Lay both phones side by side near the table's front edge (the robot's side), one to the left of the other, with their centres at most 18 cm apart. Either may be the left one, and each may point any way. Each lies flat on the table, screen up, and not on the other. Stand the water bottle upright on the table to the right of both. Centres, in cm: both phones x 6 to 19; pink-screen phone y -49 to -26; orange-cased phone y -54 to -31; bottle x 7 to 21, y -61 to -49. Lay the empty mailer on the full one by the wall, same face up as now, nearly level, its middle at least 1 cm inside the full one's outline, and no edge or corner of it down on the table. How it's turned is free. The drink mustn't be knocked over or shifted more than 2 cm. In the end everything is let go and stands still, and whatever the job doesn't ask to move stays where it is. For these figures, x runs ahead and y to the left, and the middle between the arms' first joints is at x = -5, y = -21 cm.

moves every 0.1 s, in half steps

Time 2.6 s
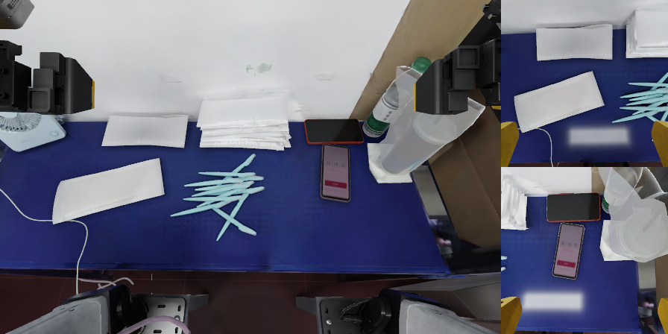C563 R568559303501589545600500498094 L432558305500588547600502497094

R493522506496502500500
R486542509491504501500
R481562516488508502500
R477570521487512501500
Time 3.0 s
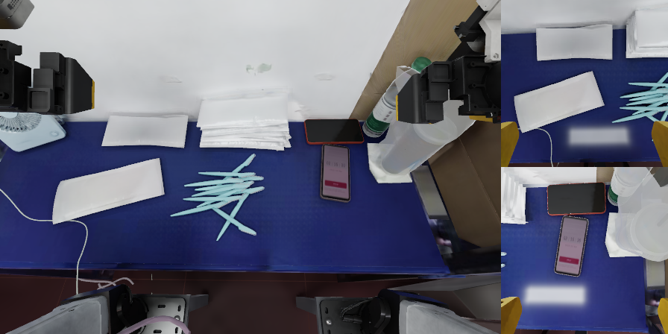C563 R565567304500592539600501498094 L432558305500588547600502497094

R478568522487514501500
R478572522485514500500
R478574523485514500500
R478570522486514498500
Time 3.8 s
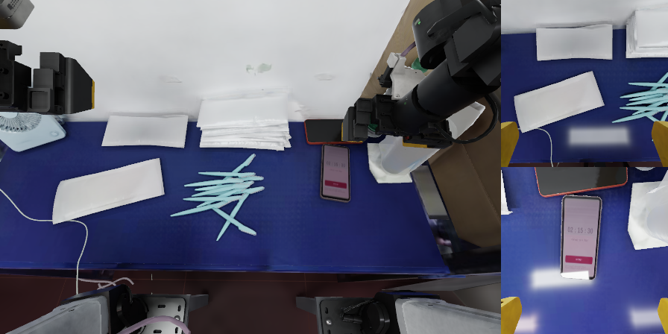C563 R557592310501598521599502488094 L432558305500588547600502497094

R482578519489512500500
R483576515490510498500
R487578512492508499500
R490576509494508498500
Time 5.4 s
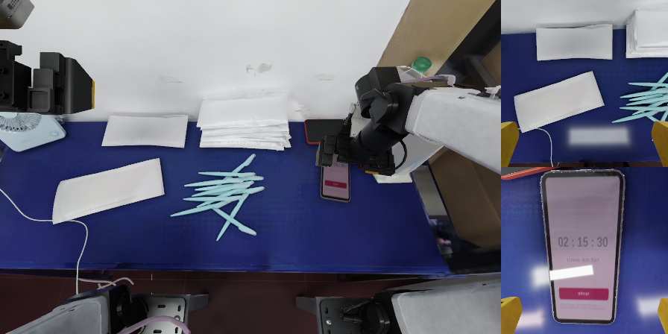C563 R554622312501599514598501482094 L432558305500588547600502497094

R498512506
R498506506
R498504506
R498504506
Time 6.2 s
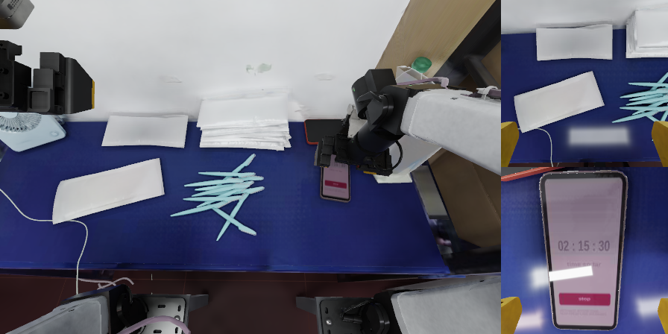C563 R554623312502599514598501482094 L432558305500588547600502497094

hold
R497512501
R497522501
R496536500
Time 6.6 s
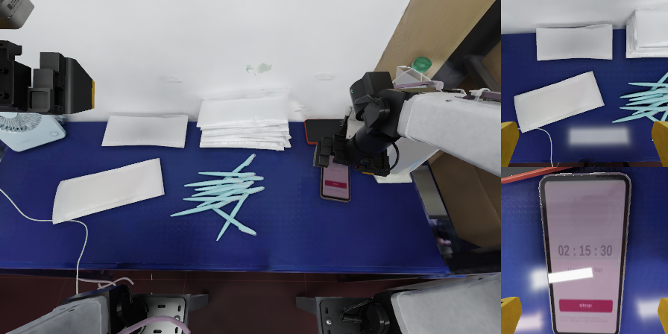C563 R554625313502599515598501482094 L432558305500588547600502497094

R495544502
R497542503
R499538502
R500530504
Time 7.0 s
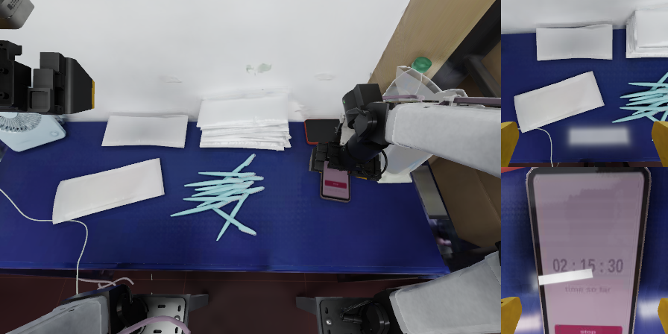C563 R553632314502599514598500482094 L432558305500588547600502497094

R502526505
R502522505
R503522503
R502514501
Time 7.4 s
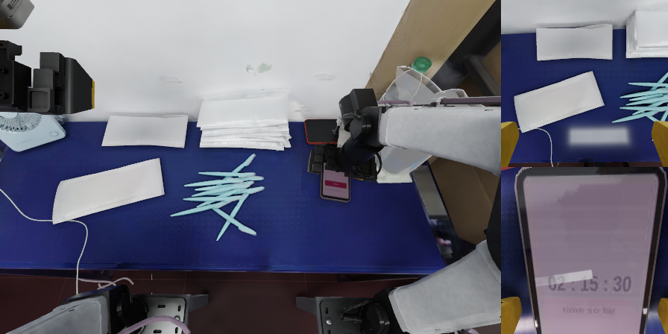C563 R553636315502599515598500482094 L432558305500588547600502497094

R503508499
R501508496498500499494
R501508496498500499494
R499508497497500501488
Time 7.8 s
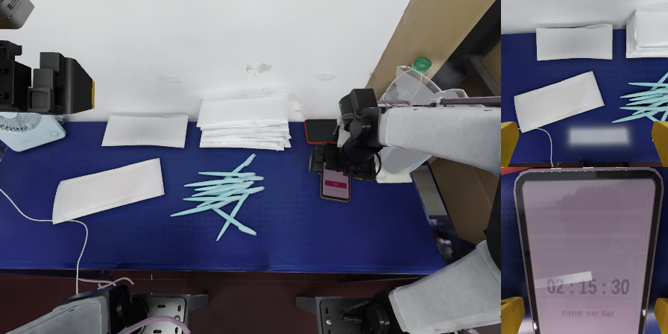C563 R553636315503599516598500482087 L432558305500588547600502497094

R500508496497500501488
R500508496497500501488
R500508494497500501488
R499508493496500500488
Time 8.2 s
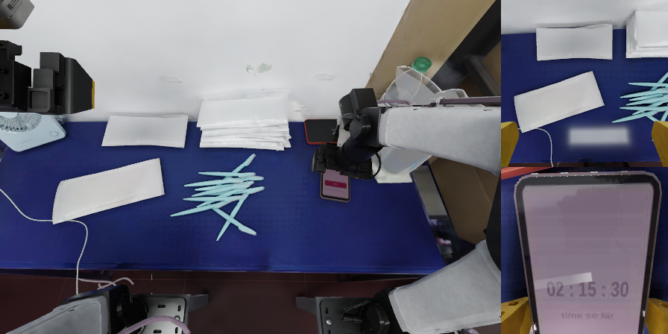C563 R553636316503599516598500482074 L432558305500588547600502497094

R499508493496500500488
R500508494496500500494
R500508494497500501494
R499498493497500501494
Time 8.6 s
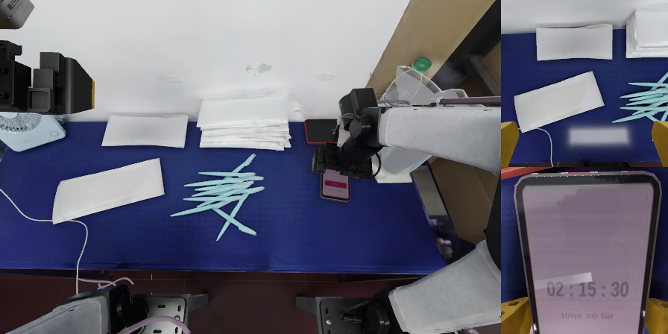C563 R553636316503599516598500482074 L432558305500588547600502497094

R499486493496500500504
R496468494
R494448498
R491432505
R489416517510498502500
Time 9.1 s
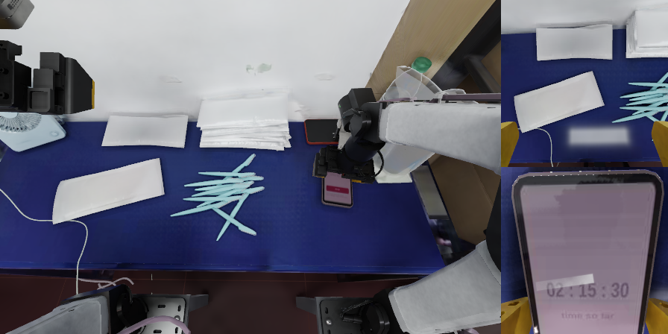C563 R553635311504600506598498482074 L432558305500588547600502497094

R490420530516498502500
R492428542523500503500
R494438543523500503500
R494444536521500502500
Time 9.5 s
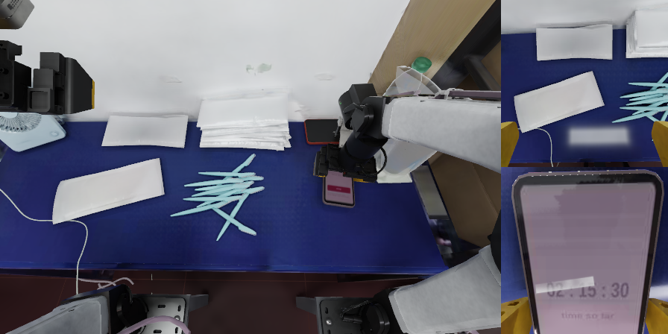C563 R553632310504600506598497482074 L432558305500588547600502497094

R494444536521500502500
R494444536520500504500
R494450530516500502500
R497470518510500502500
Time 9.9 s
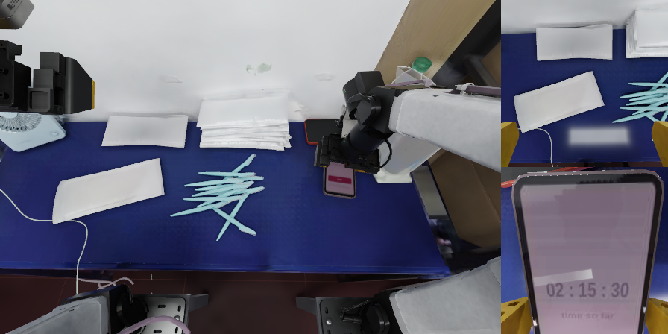C563 R552626315503599513598499482074 L432558305500588547600502497094

R498490506
hold
hold
hold
R483498483500498500500
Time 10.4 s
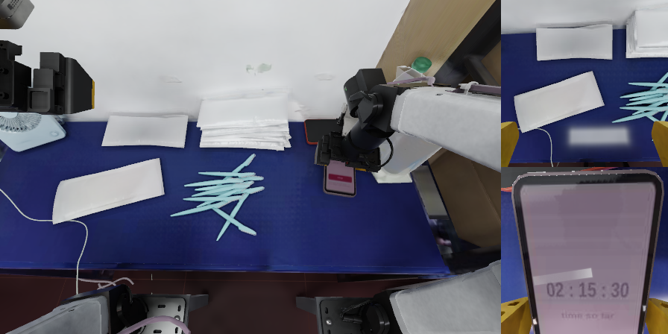C563 R552625315503599514598500482074 L432558305500588547600502497094

R467494465500496500500
R451492444500494500500
R448498425496494499500
R450504420494494500500
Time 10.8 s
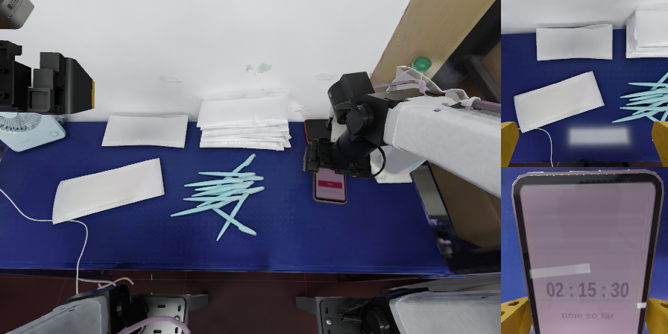C563 R544622310501599517599501488074 L432558305500588547600502497094

R451510422494496498500
R453514423495498496500
R455516424495500496500
R460524423494500493500
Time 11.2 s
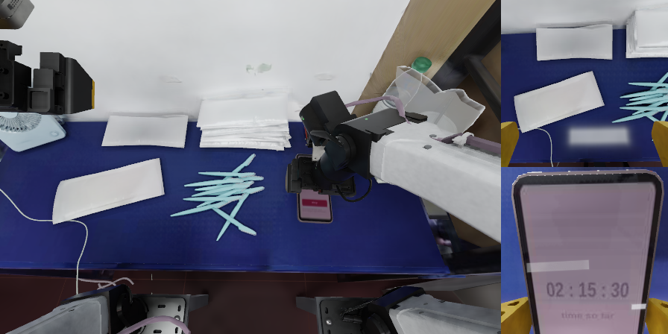C563 R533621299498599516600503494074 L432558305500588547600502497094

R461528424496502494500
R463532425497502492500
R466536430497504492500
R470538441499504493500
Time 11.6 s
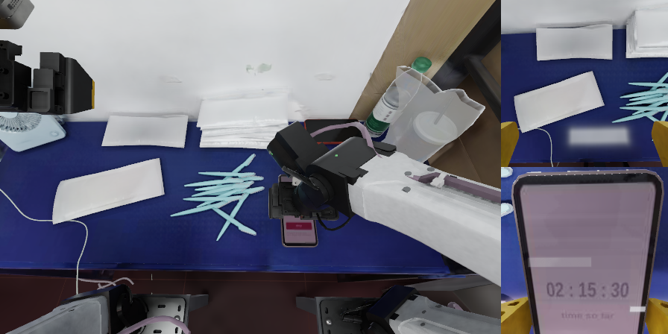C563 R522624286498599514600502499074 L432558305500588547600502497094

R477538450500506494500
R489532463500506494500
R503538477500508494500
R511542489501506492500
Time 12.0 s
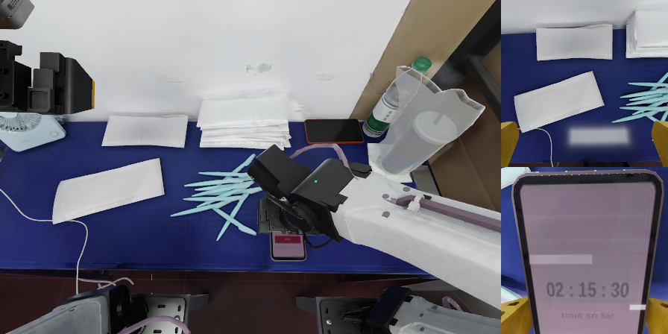C563 R517626281497599515600503499074 L432558305500588547600502497094

R517546490499504491500
R520548489498502488500
R520544489498502488500
R520542489498502488500
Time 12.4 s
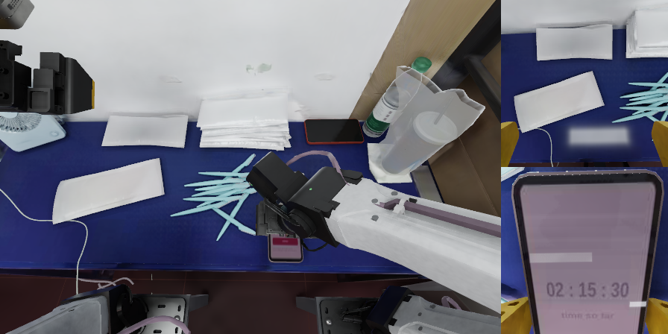C563 R516630280496599516600504498074 L432558305500588547600502497094

R521542491498502488500
R523544492498502488500
R525542491496502488500
R524536488496502488500
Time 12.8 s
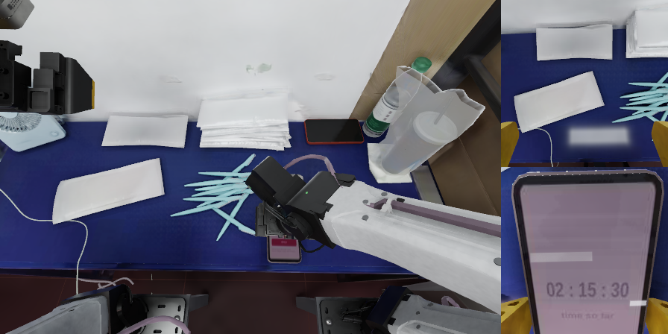C563 R516633280497599516600504498074 L432558305500588547600502497094

R523530490498500488500
R523526492498500488500
R523526492498500488500
R523524492498500488500
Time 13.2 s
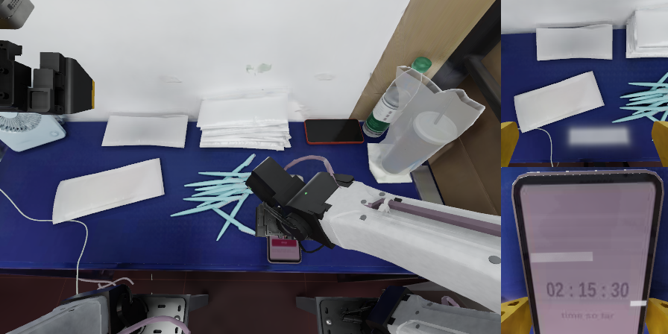C563 R516633280497599516600503498074 L432558305500588547600502497094

R523524492498500488500
R518520492497500490500
R512512496
R504504500
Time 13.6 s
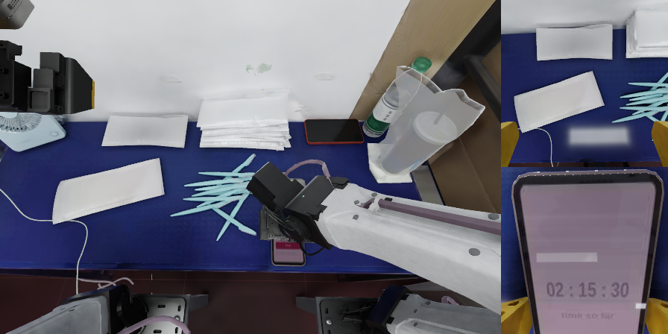C563 R519636279502599515600499497074 L432558305500588547600502497094

hold
hold
hold
R500500500500500500519
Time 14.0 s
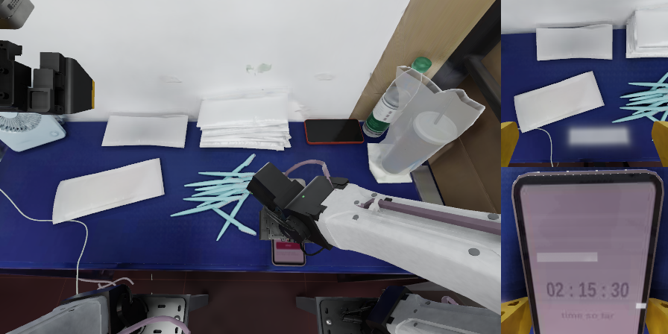C563 R519636279502599515600499497077 L432558305500588547600502497094

R500500500500500500519
R500500500500500500512
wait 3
R497492501
R497482503
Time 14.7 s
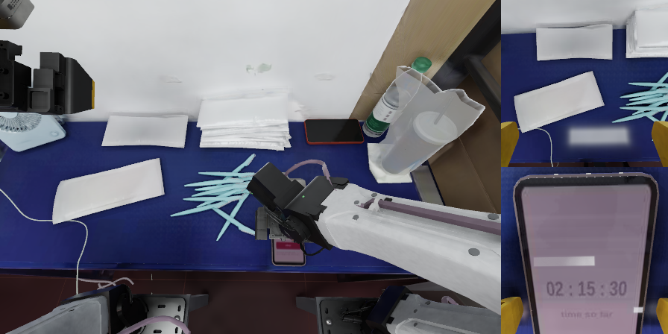C563 R519636279502599515600498497092 L432558305500588547600502497094

R493464508
R488446514
R490412526509502506500
R498386532512504507500
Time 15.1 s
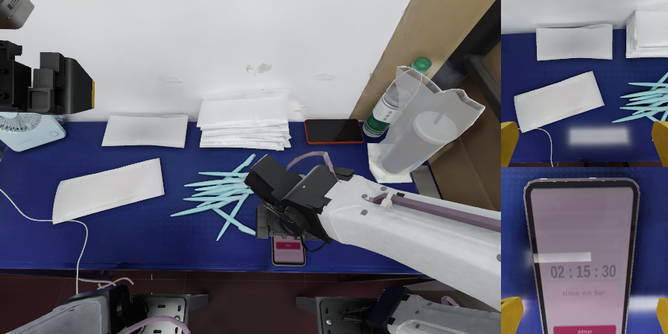C563 R520629279505599513600496497092 L432558305500588547600502497094

R528380554525510503494
R553386577534514501494
R578396585539518494491
R588398587540518490494
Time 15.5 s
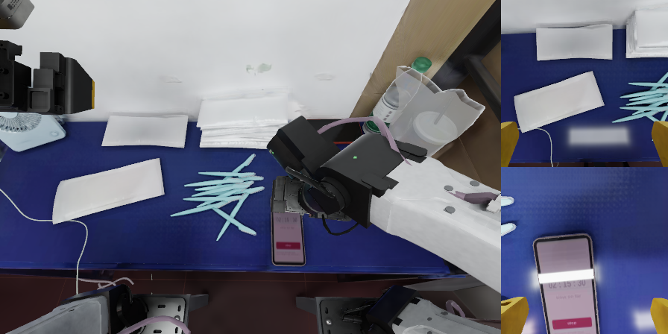C563 R528613289506596527599497487083 L432558305500588547600502497094

R591396586541516489491
R593394585539516488494
R594392583540516486492
R595392581540516486494
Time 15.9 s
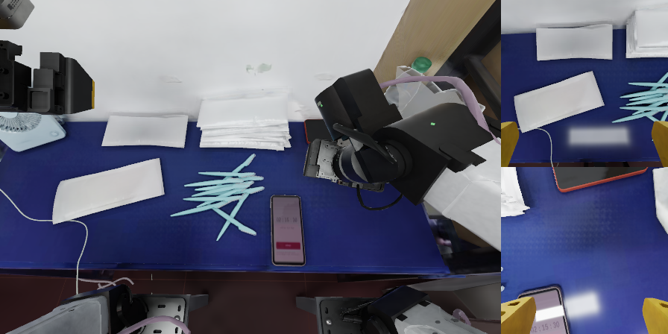C563 R542599302515589544597496475072 L432558305500588547600502497094

R596392584540516486491
R598394583540516486494
R587410574533512487493
R576426563526510489495
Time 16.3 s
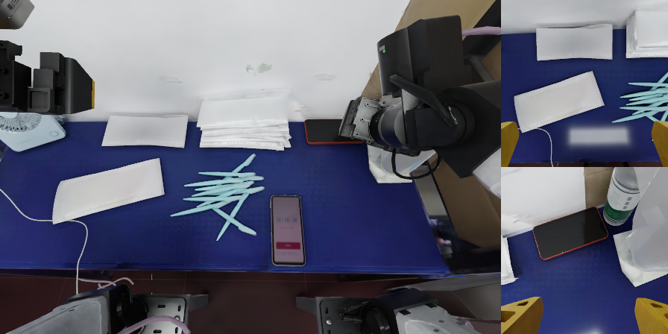C563 R556586315524577559594498465062 L432558305500588547600502497094

R568440557521508491500
R548456541514506493500
R547462543513504494500
R554462554515504495500
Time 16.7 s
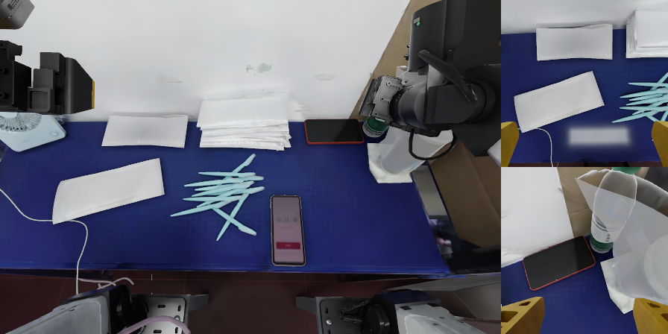C563 R565581323530571563592497460060 L432558305500588547600502497094

R562460561517506496500
R546468546512502496500
R536472540512500498494
R532472539511498500494
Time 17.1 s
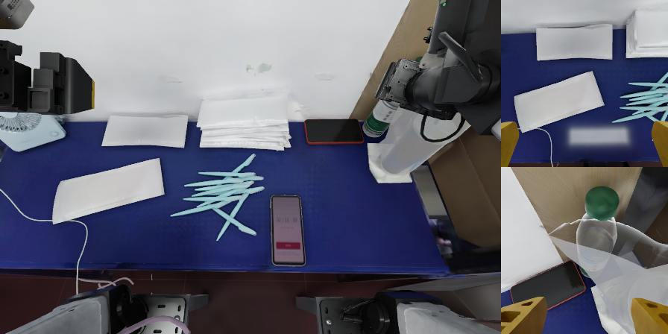C563 R573579330535567566590497456056 L432558305500588547600502497094

R532474539511500500500
R526476532511498500500
R521476528510498502500
R518476525508498501500
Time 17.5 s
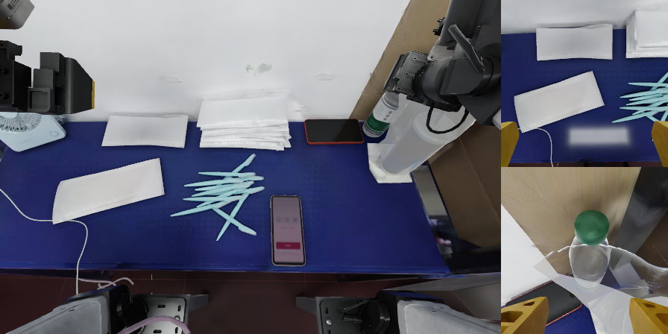C563 R577579334536564567589497455055 L432558305500588547600502497094

R516476524508498501500
R514476523508498501500
R515474521508498501500
R515474521508498501500
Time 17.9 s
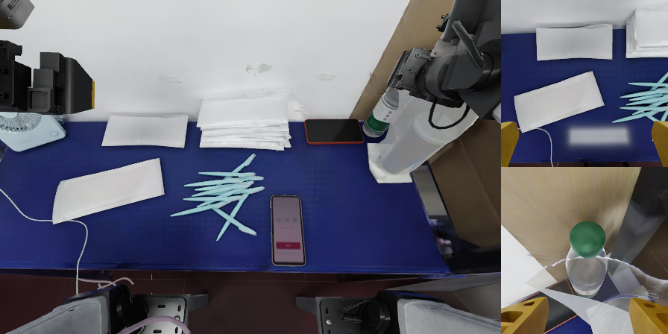C563 R579578336537563568589497454055 L432558305500588547600502497094

R511476520508498501500
R509476516507498503500
R506478513506498502500
R504476510506498502500
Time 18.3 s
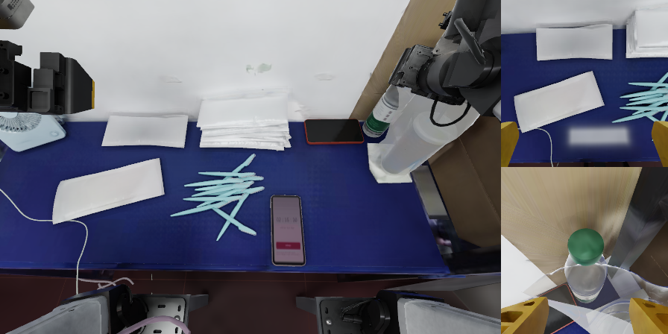C563 R580578337537563568589498454055 L432558305500588547600502497094

R504478510506498502500
R505480509506498502500
R502486505
R501492503
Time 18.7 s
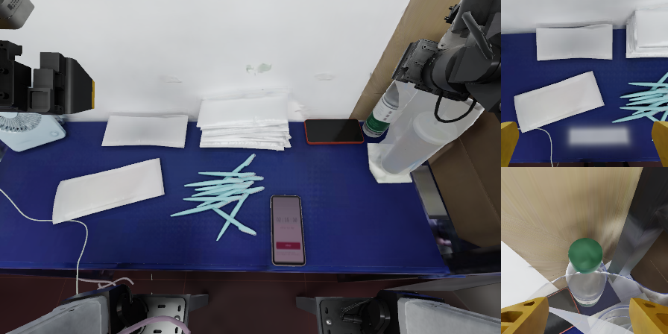C563 R581576338536562570589499454055 L432558305500588547600502497094

R499494502
hold
hold
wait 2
R504506510
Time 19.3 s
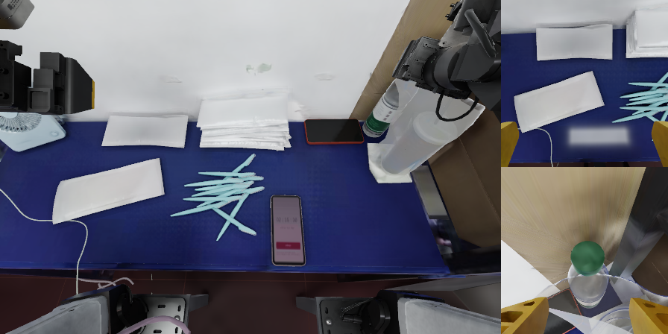C563 R581575339536561571589500455055 L432558305500588547600502497094

R509510521
R516518535
R519522544
R518524542
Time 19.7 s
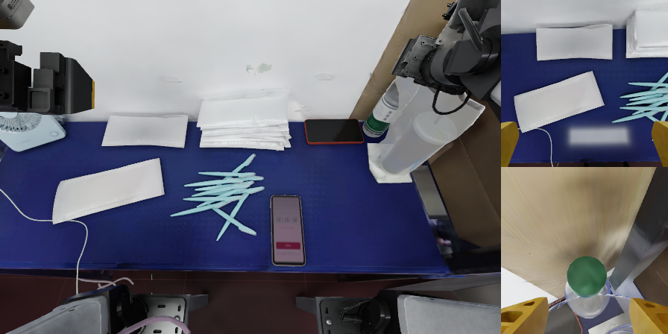C563 R584579344536562570589500454055 L432558305500588547600502497094

R516524536
R513522531
R512520529
R508512518
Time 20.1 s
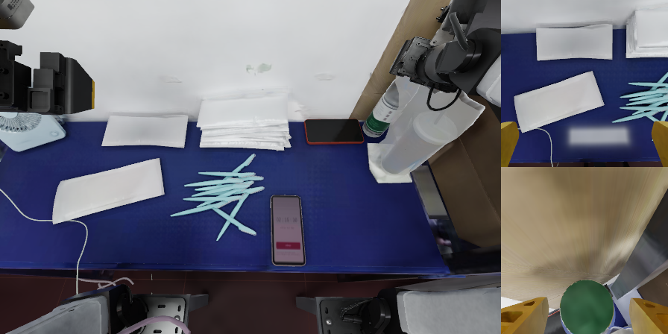C563 R586583349536562570589500454055 L432558305500588547600502497094

R503504510
R500498506
R500496504
R500498504502500501492
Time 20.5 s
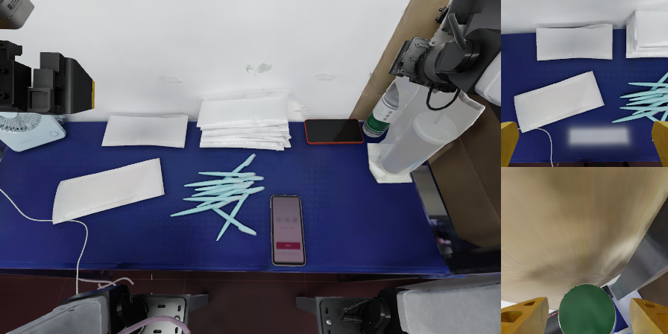C563 R586583350536562570589500455055 L432558305500588547600502497094

R500500504502500501492
R499500502502500501484
R499502502500500500484
R500502500500500500484
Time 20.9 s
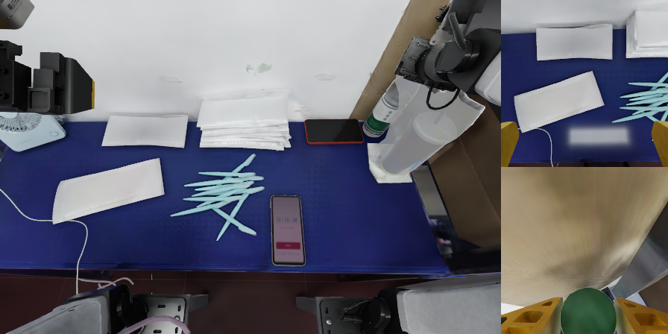C563 R586583350536561570589500455032 L432558305500588547600502497094

R500502500500500500484
R500502500500500500484
R500502500500500500484
R500502500500500500492
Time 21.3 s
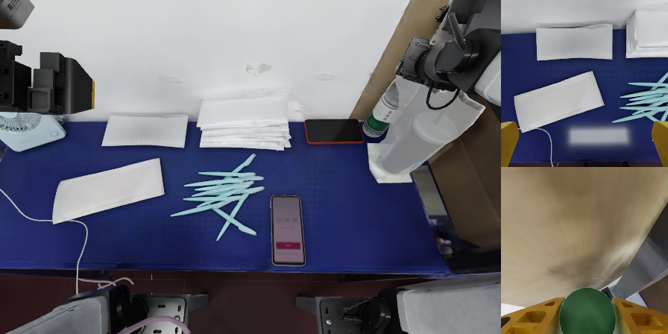C563 R586583350536561570589500455030 L432558305500588547600502497094

R500502500500500500492
R497490497500500500492
R495476496
R491454494
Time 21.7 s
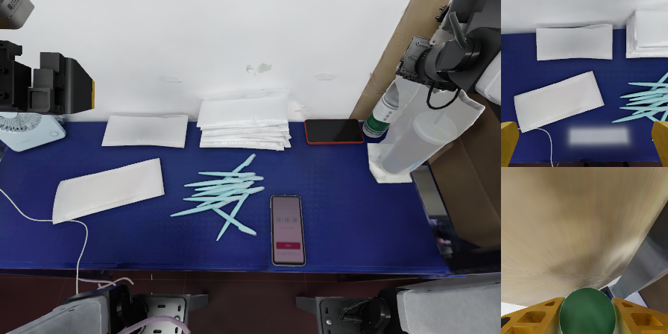C563 R586583350536563569589500455030 L432558305500588547600502497094

R488432493
R492434499505500498490
R494440504510502497490
R495456502510502497490
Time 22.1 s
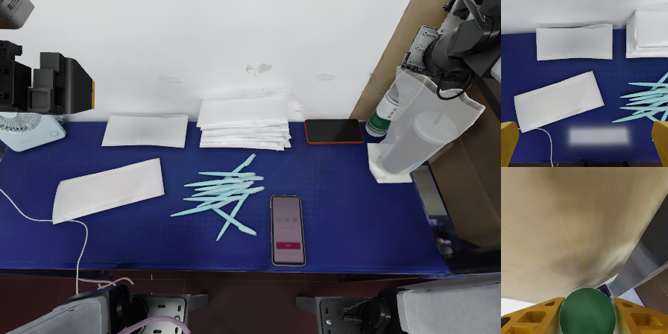C563 R586578349535564568589499455030 L432558305500588547600502497094

R494466500507502499490
R494468500507502499490
R494468500507502499490
R496470500507502499490
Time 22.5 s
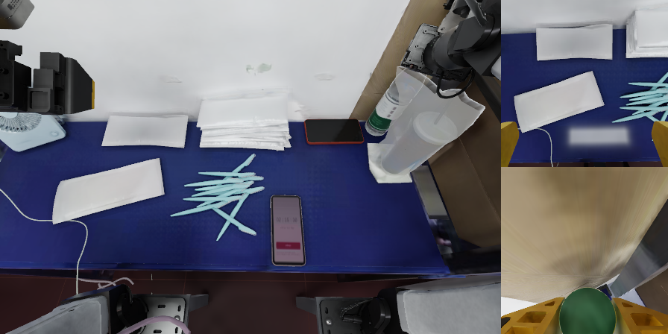C563 R585577350535564569589499455030 L432558305500588547600502497094

R499474497507502499490
R501480496
R502484494
R500484496
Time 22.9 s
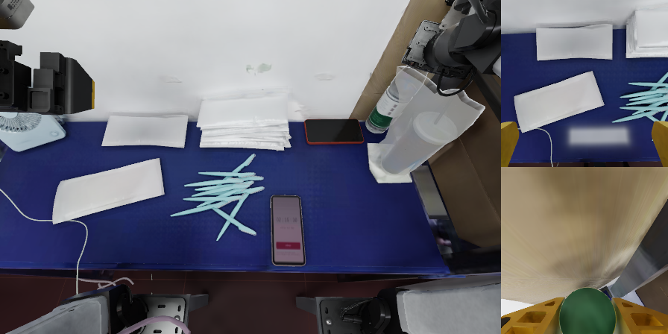C563 R585576350536563569589500454030 L432558305500588547600502497094

R500486496
R499494497
hold
hold
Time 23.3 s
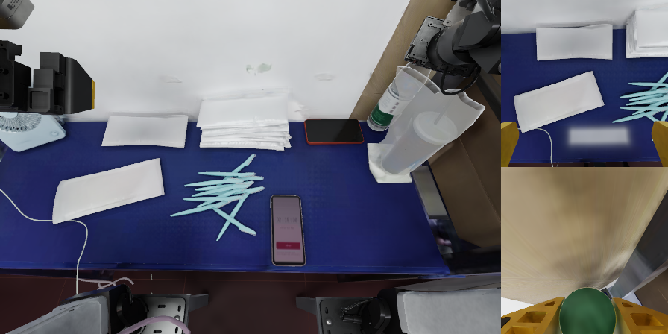C563 R585574349536561570589500454030 L432558305500588547600502497094

R500504500
hold
hold
hold
R500504500
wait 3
R475502498
R451500500498502499490
R426500490
R421496481499506502490
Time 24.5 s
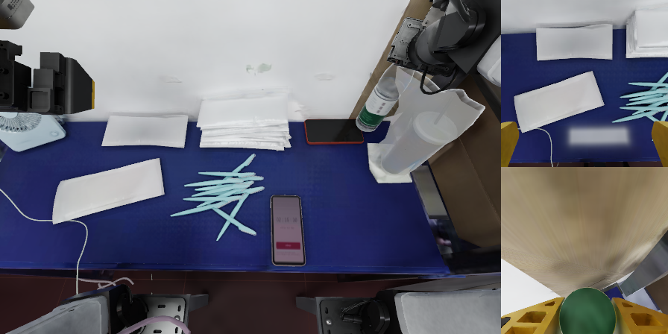C563 R575574349534562570590499457030 L432558305500588547600502497094

R429492474502512501490
R451494450500514500490
R470500430501514498490
R485506414499514497490
